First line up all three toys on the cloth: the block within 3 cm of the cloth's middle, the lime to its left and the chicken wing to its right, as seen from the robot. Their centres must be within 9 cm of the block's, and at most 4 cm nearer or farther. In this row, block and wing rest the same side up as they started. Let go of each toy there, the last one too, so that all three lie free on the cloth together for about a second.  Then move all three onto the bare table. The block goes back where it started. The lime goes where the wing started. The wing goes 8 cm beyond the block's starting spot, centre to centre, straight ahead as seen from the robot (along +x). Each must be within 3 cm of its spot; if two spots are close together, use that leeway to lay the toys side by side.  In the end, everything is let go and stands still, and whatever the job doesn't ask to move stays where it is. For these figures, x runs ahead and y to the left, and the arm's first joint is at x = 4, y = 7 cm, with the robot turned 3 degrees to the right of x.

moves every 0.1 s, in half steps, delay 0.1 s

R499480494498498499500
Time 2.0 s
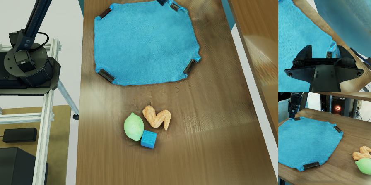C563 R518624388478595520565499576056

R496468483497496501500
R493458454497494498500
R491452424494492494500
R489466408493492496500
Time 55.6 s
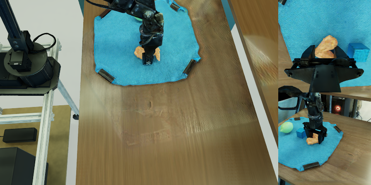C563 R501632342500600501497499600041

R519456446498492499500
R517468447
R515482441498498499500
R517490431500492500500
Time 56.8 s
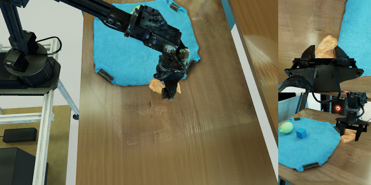C563 R512624312502600499481501598041

R519504424499492502500
R516508421501494503500
R515510420500494504500
R510512435500496504500
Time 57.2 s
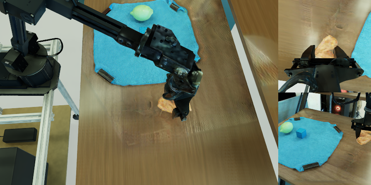C563 R516624299502600498474502596041

R507518443501496503500
R508518449501494503500
R507518455
R502526466502498504500
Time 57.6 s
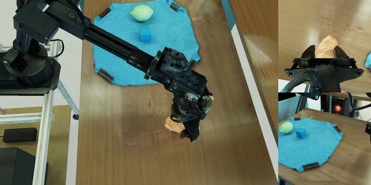C563 R519626289502600498470503595041

R499528476502496504500
R497524482
R498520485501498503500
R497512489
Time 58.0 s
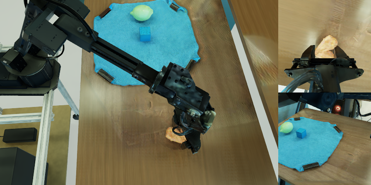C563 R520630285500600499468501595041

R496512491
R497514493
R497516493
R496518495
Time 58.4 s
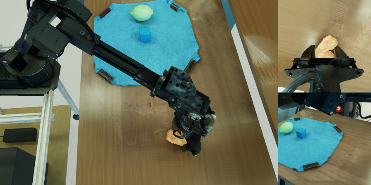C563 R520632284500600498467502595041

R496514495
R496506495
R493506496
R496506495
